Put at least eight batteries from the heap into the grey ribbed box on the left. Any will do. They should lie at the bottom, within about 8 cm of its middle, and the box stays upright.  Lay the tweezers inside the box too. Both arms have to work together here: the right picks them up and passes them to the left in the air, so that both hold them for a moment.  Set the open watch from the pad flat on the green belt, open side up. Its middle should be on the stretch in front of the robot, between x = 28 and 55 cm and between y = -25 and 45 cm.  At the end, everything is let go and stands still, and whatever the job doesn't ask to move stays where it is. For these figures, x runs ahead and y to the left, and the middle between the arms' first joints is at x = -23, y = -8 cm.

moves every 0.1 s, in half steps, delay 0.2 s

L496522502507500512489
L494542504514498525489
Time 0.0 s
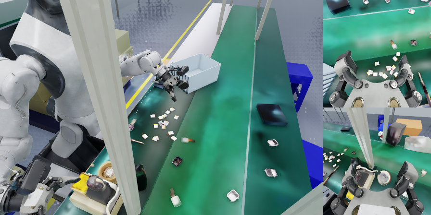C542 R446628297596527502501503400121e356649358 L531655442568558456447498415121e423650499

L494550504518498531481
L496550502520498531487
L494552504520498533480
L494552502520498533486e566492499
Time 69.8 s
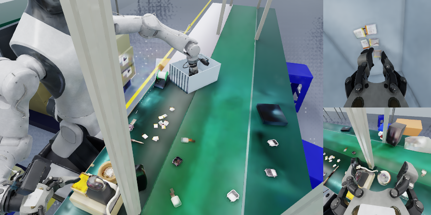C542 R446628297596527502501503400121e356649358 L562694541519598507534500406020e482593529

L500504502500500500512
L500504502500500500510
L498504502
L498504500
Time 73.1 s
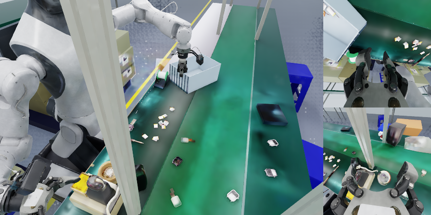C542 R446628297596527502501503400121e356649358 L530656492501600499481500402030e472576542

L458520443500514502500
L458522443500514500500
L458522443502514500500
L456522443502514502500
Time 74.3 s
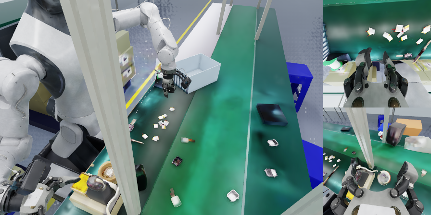C542 R446628297596527502501503400121e356649358 L508668457500600499456500410030e484580528

L460524443500514500500
L460526443500514500500
L462526445500512502500
L462526445502512502500
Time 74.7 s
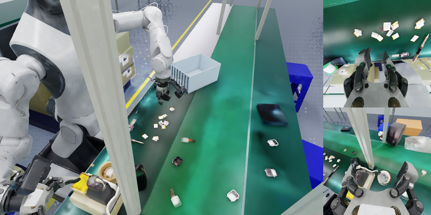C542 R446628297596527502501503400121e356649358 L501672447500600499449500414030e488583521

L464526444502512500500
L464528444500512500500
L464530448500512500500
L466532448500512500500
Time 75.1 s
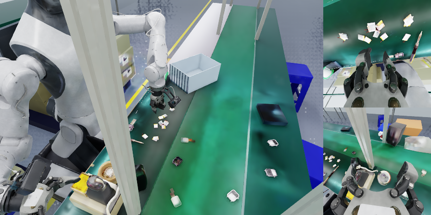C542 R446628297596527502501503400121e356649358 L493678434499600500441499419030e493588509

L466532448500512500500
L466536450500512500500
L466536450502512500500
L478524473502508500500
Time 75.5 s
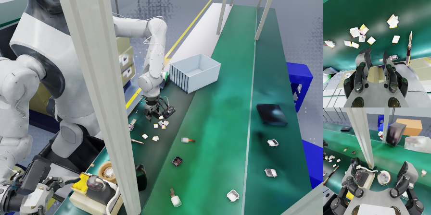C542 R446628297596527502501503400121e356649358 L487683425499600499435499424030e494592499

L482522477500506500505
L484526477500506498505
L478528473502508500500
L487518485
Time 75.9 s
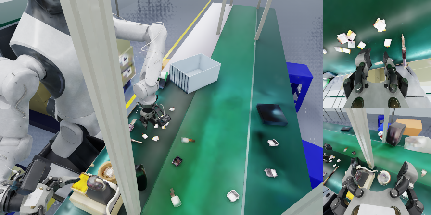C542 R446628297596527502501503400121e356649358 L482689417499600499430499428034e494596491

L493516490
L493518492500502500500
L491518491500504500500
L493514492
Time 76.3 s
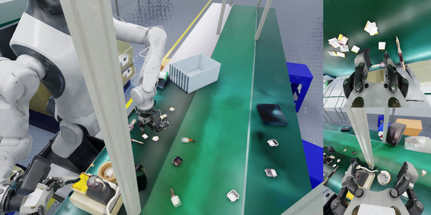C542 R446628297596527502501503400121e356649358 L480692414499600499429499430034e493599486

L495512492502504498500
L496512494
L494512494
L496512496
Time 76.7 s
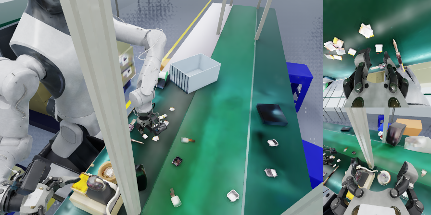C542 R446628297596527502501503400121e356649358 L478694411499600500427500432034e493600483

L498508500
L500504502
hold
hold
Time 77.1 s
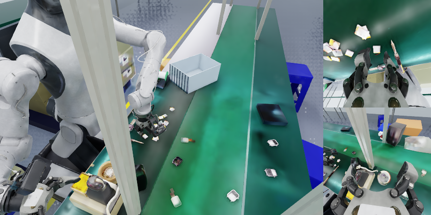C542 R446628297596527502501503400121e356649358 L478696411499600500427500432034e492601482

L502502502
L502502502
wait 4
L502518502
L504534502500498500500
L500528504
L498510502500500502465
L500500498498500502465
L500500500500500500477
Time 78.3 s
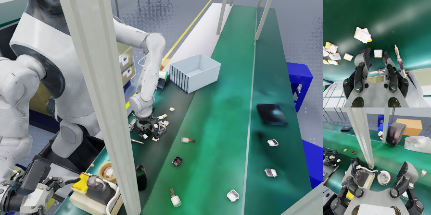C542 R446628297596527502501503400121e356649358 L478700411500600500427500431023e492604482

L500500500500500500480
L500500500500500500480
L500500500500500500480
L504482506
L507464514
L511456513
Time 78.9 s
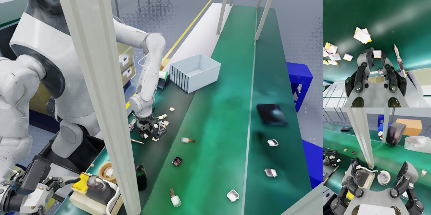C542 R446628297596527502501503400121e356649358 L478699412499600500427500431020e492603483

L511458509
L506474506
L502488500
L498494498
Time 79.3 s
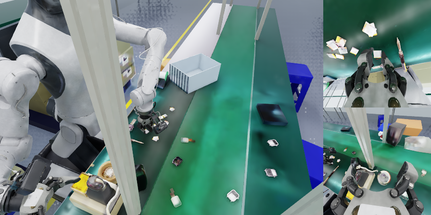C542 R446628297596527502501503400121e356649358 L480693414500600500427500431020e493599485

L500496498
L500496498
L500496498
L500496498
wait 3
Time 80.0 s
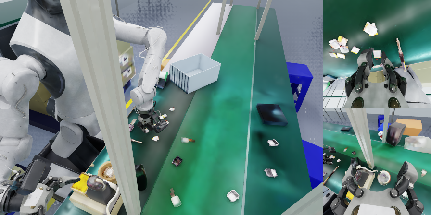C542 R446628297596527502501503400121e356649358 L480692414500600500427500431020e494597488

hold
L516474529500492500490
L532450558500484500490
L547440571498478498490
L545440571498480500490
L539448563500482500490
L536456554500484498490
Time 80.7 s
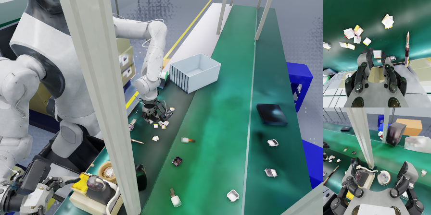C542 R446628297596527502501503400121e356649358 L487682427499600500437499423020e494592500

L532462552500486498490
L534464554500484500490
L534464554500484500490
L534466554498484498490
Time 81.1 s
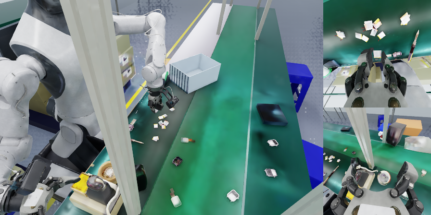C542 R446628297596527502501503400121e356649358 L493674437499600500445500417020e492586512

L534466556498486498490
L534468556500484500490
L536470556500484500490
L534472558500484500490
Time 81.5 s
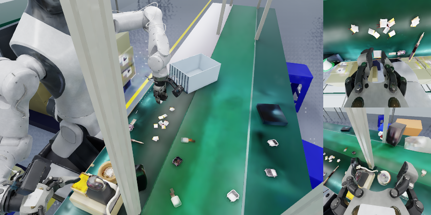C542 R446628297596527502501503400121e356649358 L499667448500600500454499411020e487582523

L534474560500484498490
L534476560500484498490
L534480562500484500490
L536480562502482500490
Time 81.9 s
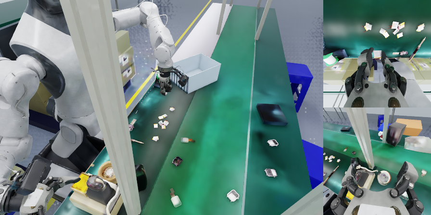C542 R446628297596527502501503400121e356649358 L507661460500600499465499406020e481578532

L539482563502482500490
L539482563500482498490
L539486565500482498490
L537486566500482500490
